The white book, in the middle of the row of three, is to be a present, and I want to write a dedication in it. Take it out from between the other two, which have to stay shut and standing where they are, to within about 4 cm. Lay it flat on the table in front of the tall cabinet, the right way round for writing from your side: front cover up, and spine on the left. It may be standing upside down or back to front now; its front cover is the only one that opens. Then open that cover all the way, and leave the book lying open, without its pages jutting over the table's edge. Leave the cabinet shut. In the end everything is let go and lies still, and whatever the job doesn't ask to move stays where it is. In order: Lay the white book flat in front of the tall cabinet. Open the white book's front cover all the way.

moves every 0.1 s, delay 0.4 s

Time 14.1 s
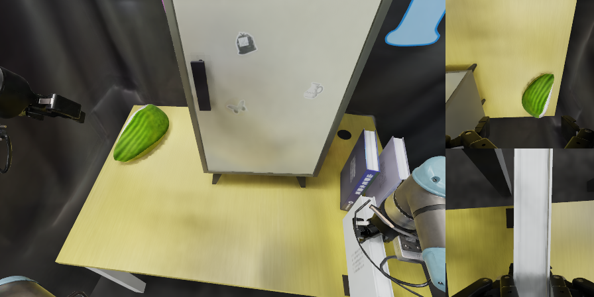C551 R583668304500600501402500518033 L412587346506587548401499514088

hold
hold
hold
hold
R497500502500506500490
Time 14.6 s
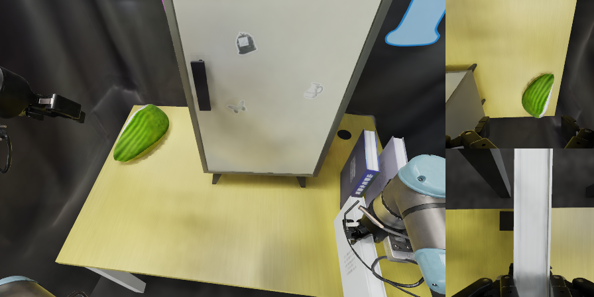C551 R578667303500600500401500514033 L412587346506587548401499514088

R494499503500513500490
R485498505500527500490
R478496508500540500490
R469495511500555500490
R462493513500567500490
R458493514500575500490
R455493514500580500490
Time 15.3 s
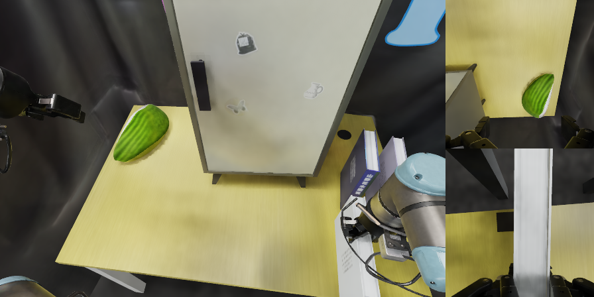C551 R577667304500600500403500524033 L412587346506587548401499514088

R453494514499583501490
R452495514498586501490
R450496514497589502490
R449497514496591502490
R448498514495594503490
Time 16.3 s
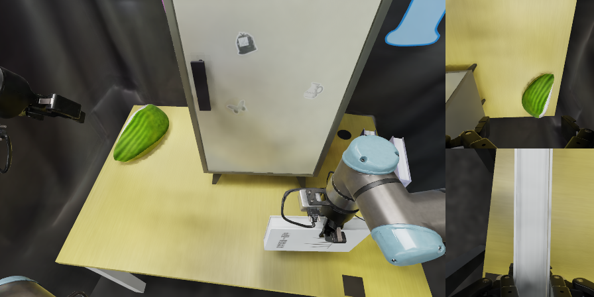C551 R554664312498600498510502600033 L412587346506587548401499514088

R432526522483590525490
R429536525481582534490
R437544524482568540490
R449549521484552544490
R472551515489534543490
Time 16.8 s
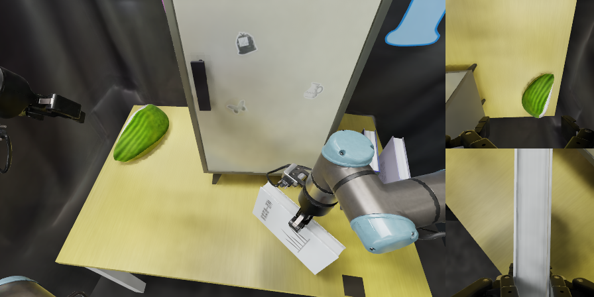C551 R540665315489599497579511561033 L412587346506587548401499514088

R491551508494521542490
R505545503498512535490
R512539500501507530490
R513530498502504522490
R512523498502502517490
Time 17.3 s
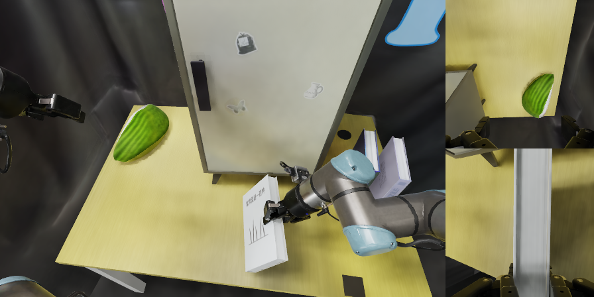C551 R523679322450587500586550498033 L412587346506587548401499514088

R509519498502501512490
R508516498502501509490
R506515498501500508490
R505515498501500507490
R506518498501500505540
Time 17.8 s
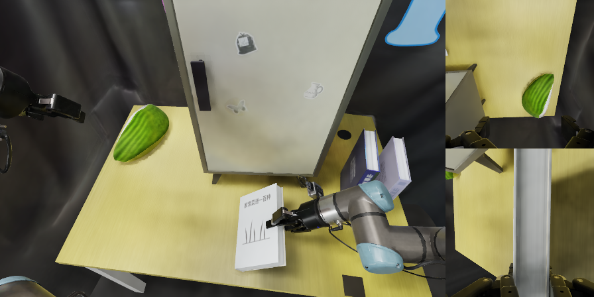C551 R526690323427568504568573491033 L412587346506587548401499514088

R507521498501500503540
R509524498500500502540
R511527498500501501540
R512529498500500501535
R513529497500500500521
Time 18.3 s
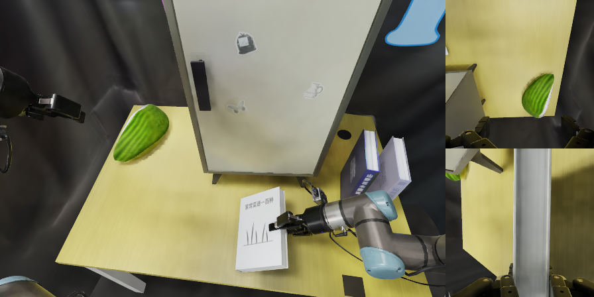C551 R528695322422562505562578492033 L412587346506587548401499514088

R515528497500500500506
R518526496
R523519496
R527513495
R529508495
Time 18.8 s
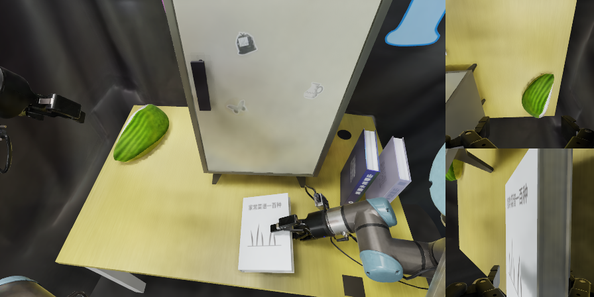C551 R531703322421562506561579492074 L412587346506587548401499514088

R529504494
R522502495
R515500497
R509499498
R505499498
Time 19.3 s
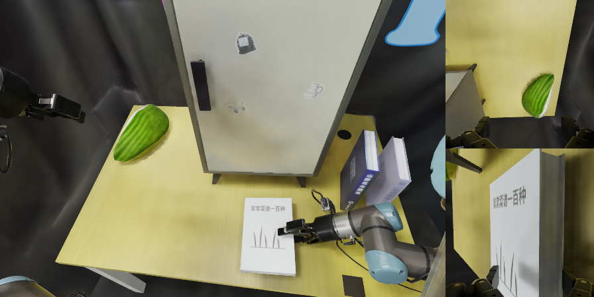C551 R538709321422562505561579492075 L412587346506587548401499514088

R503499499
R501499499
hold
hold
hold
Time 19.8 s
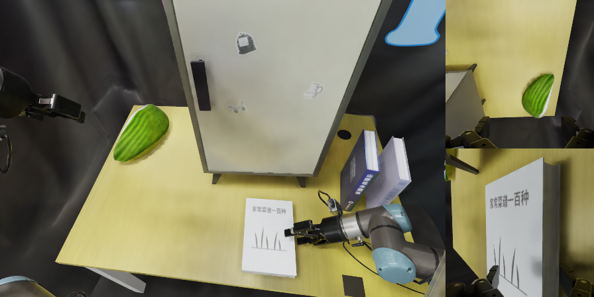C551 R542709320421562505561579492075 L412587346506587548401499514088

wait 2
R502494500500500496500
R504487500500500492500
R507477500501498483500
R510468499501496476500
R513468501505489472500
R514470503509484469500
R516474506514475467500
R517478508518469466500
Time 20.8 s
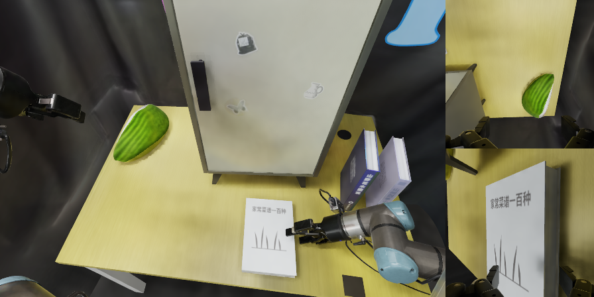C551 R543706320426567505566575492075 L412587346506587548401499514088

R518481510521463464500
R519483512522459463500
R519485514523456463500
R519486515523454463500
R518487516524453464500
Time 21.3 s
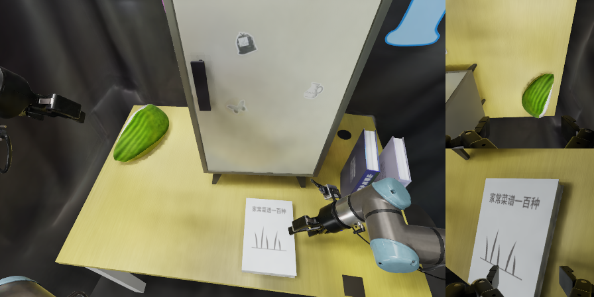C551 R548698321450587502586549514075 L412587346506587548401499514088

R517488516524453464500
R517490516524453464500
R516492516523453464500
R514495513521458468500
R512497512518462471500
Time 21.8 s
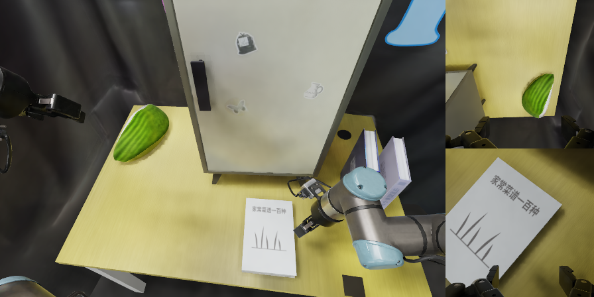C551 R553694324484598509580507560075 L412587346506587548401499514088

R509500510516467475500
R508503509514470477500
R504514508512475480500
R500524507511478483500
R496531505507485488500
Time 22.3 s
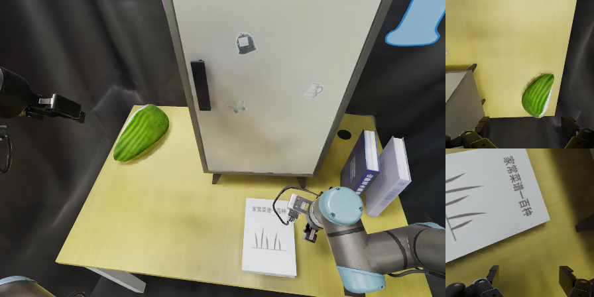C551 R558692329509595531541468586075 L412587346506587548401499514088

R493535503505490492500
R494528501502494496500
R495520500501497498500
R497512500
R498506501
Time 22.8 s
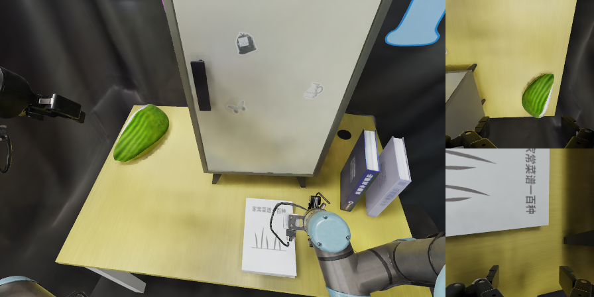C551 R559696332517587546511452587075 L412587346506587548401499514088

R499504501
R499502501
hold
hold
hold
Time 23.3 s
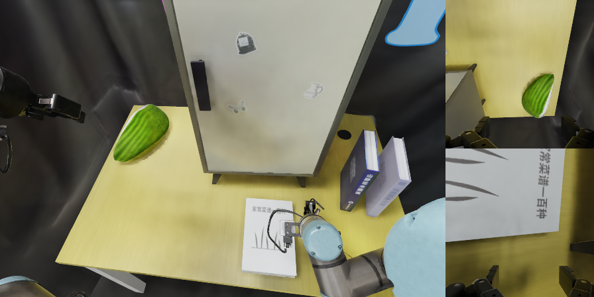C551 R558702332517586548506450587075 L412587346506587548401499514088

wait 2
R498509501
R496518502500499500500
R493527504500498500500
R490534505
R485528505
R481520504
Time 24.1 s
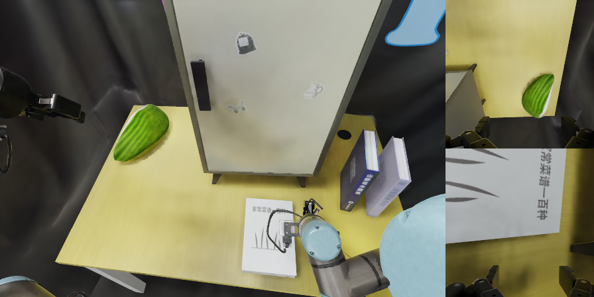C551 R557703332517586548506451587075 L412587346506587548401499514088

R481509503
R481501502
R484493501500499500500
R486487501
R485482502500493501500
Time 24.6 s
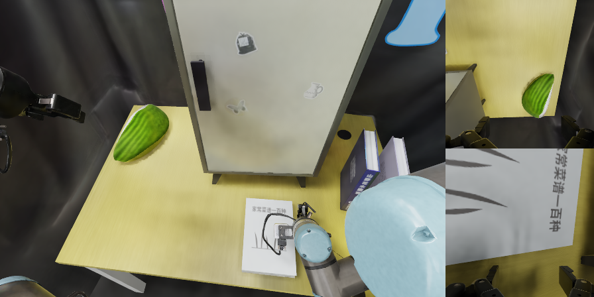C551 R554711334517586548505450587075 L412587346506587548401499514088

R484480502499488502500
R479481502498477504500
R476483502498468505500
R472484501497458506500
R468484500498451507500
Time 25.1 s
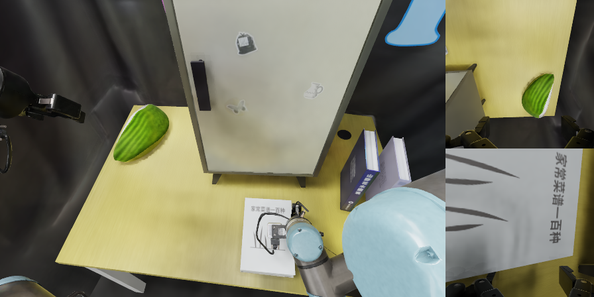C551 R549709334516586548503451587075 L412587346506587548401499514088

R465482498498445508500
R463480495499441508500
R461477491499438507500
R460474487500437506500
R459469483499436504480
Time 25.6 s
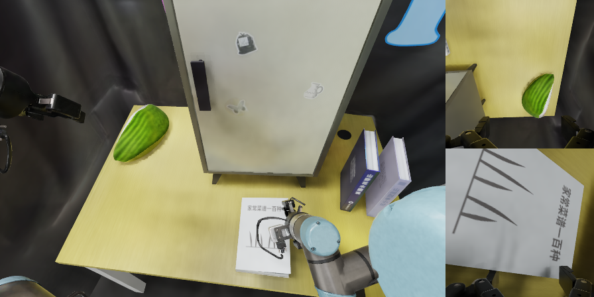C551 R542705334494588547475453585075 L412587346506587548401499514088

R458465480500435503480
R456456479498440498465
R454449478497445494465
R447446484495460485467
R441445490494473476475
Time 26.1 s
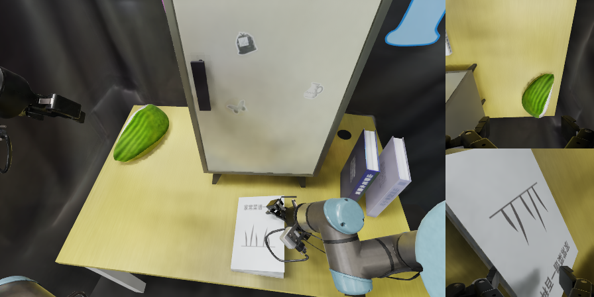C551 R530698331463588531431452555075 L412587346506587548401499514088

R434453496493484465486
R428460501493492457490
R423475504494496452507
R420488505494498449510
R420506506495499450525
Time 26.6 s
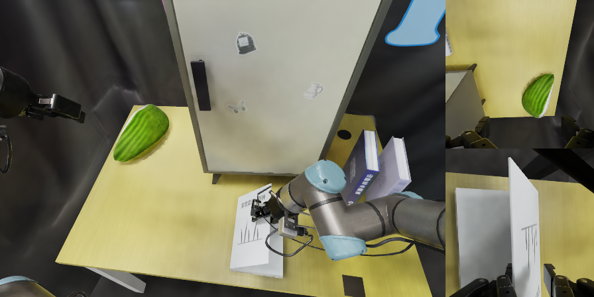C551 R515685327463593506409462516037 L412587346506587548401499514088

R422520506496499452525
R430537505497499457537
R438550504497499461535
R450558503498499469524
R459563502498499476520
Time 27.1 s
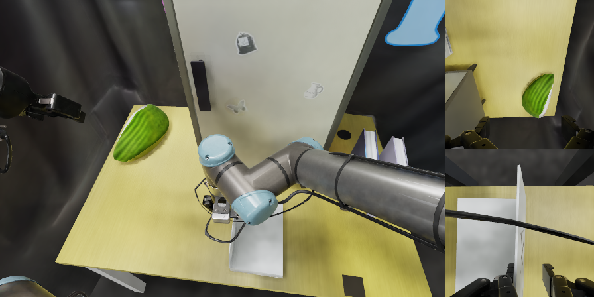C551 R493679329510599497401510512039 L412587346506587548401499514088

R469559502498499483508
R477553501499500489500
R481547501499500493500
R484543501500500496500
R479532502
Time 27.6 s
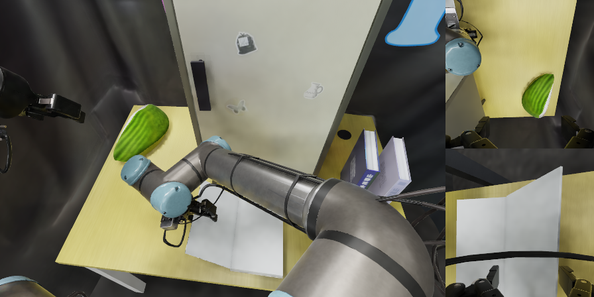C551 R475693330546589495412546510075 L412587346506587548401499514088

R474522503
R474501503500500503513
R476483502500500506513
R479458502501500512513
R482438501501500516513
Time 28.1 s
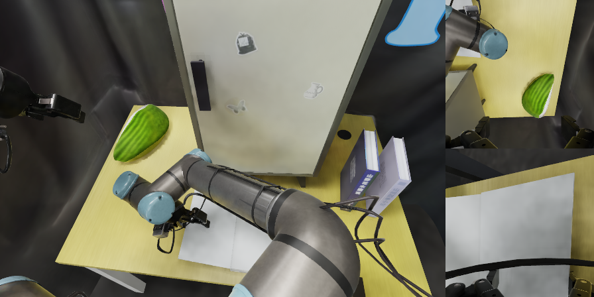C551 R468707331553585494416553510075 L412587346506587548401499514088

R482422502502500519500
R485415502503501520500
R488425502502501518500
R490436502502500516500
R494455501501500511500
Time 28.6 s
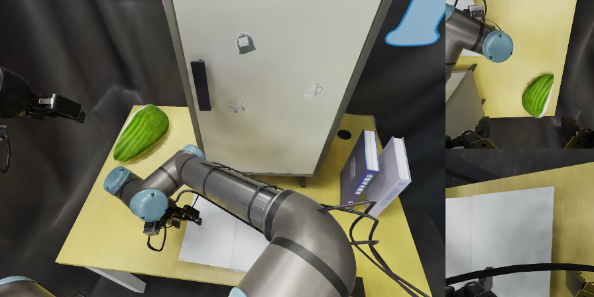C551 R461701331546589495412546510088 L412587346506587548401499514088

R497472501501500507500
R499484501501500504500
R500491501
R500495501
R501497501
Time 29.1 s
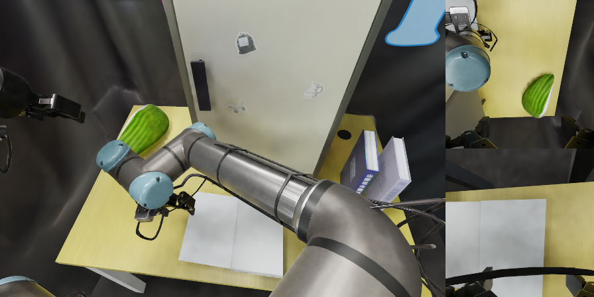C551 R457680332530595496405530511088 L412587346506587548401499514088

R501498501
hold
hold
hold
hold
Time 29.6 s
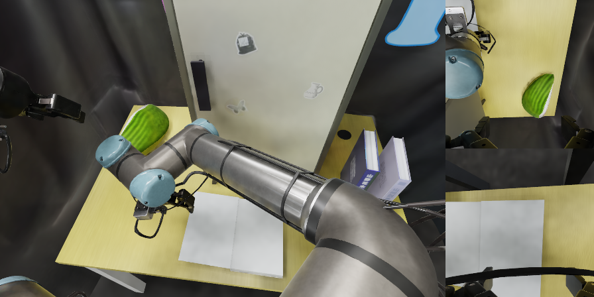C551 R457677332528596497405528511088 L412587346506587548401499514088

hold
hold
hold
hold
hold
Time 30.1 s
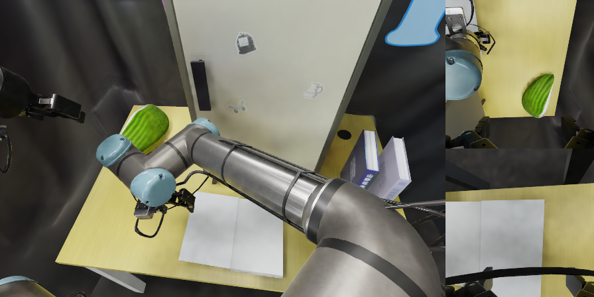C551 R457677332527596497404527511088 L412587346506587548401499514088

hold
hold
hold
hold
hold
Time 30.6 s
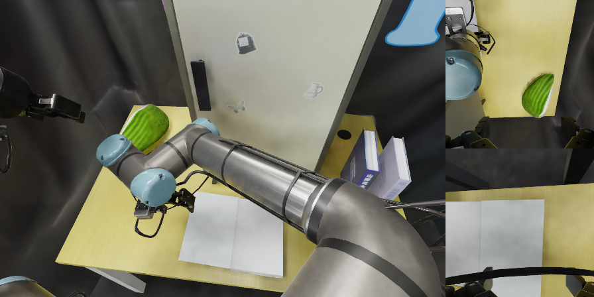C551 R457677332527596497404527511088 L412587346506587548401499514088

hold
hold
hold
hold
hold
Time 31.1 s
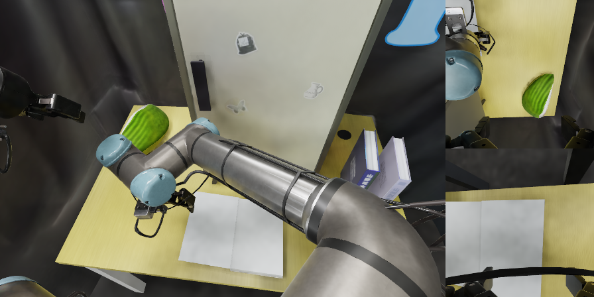C551 R457677332527596497404527511088 L412587346506587548401499514088

done
